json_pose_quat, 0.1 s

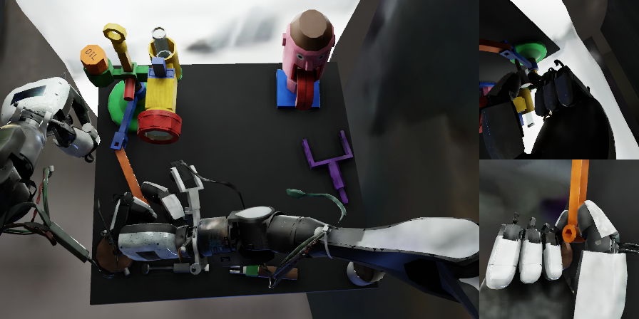R 414 161 50, 60 28 -75, 42 -91 0, 13, tips 43 86 59, 44 47 64, 24 70 -1, 38 69 -17, 50 68 -32. L 497 227 133, 16 -59 -79, 93 37 -9, 14, tips 23 -87 74, 22 -45 75, 20 -72 15, 37 -71 4, 53 -69 -8. Camera 150 -3 854, 37 -2 -93, -3 -100 0
{"right": {"position": [0.414, 0.161, 0.050], "rotation": [0.075, -0.914, -0.199, -0.346], "gripper": 0.013, "thumb": [0.043, 0.086, 0.059], "index": [0.044, 0.047, 0.064], "middle": [0.024, 0.070, -0.001], "ring": [0.038, 0.069, -0.017], "little": [0.050, 0.068, -0.032]}, "left": {"position": [0.497, 0.227, 0.133], "rotation": [0.245, 0.520, 0.790, -0.215], "gripper": 0.014, "thumb": [0.023, -0.087, 0.074], "index": [0.022, -0.045, 0.075], "middle": [0.020, -0.072, 0.015], "ring": [0.037, -0.071, 0.004], "little": [0.053, -0.069, -0.008]}}

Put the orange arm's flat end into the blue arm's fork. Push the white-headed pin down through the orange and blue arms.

{"right": {"position": [0.415, 0.160, 0.051], "rotation": [0.071, -0.916, -0.195, -0.345], "gripper": 0.000}, "left": {"position": [0.501, 0.211, 0.133], "rotation": [0.239, 0.541, 0.781, -0.201], "gripper": 0.000, "thumb": [0.023, -0.088, 0.074]}}
